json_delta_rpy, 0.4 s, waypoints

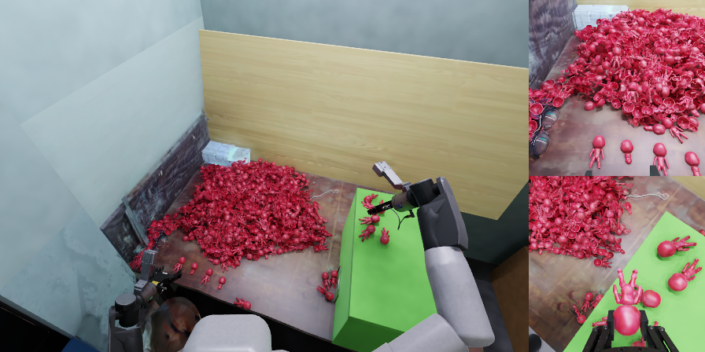R 527 -471 447, 44 14 -89, 29 -96 -1, 28. L 463 320 177, 77 -22 -60, -27 -96 1, 70. Camera -57 -41 1235, 70 -3 -71, -5 -100 0

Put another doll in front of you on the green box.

{"right": {"position": {"x": 1.8, "y": -28.8, "z": 20.7}, "rotation": {"roll": -0.3, "pitch": -0.4, "yaw": -1.3}, "grip": 0.00}}
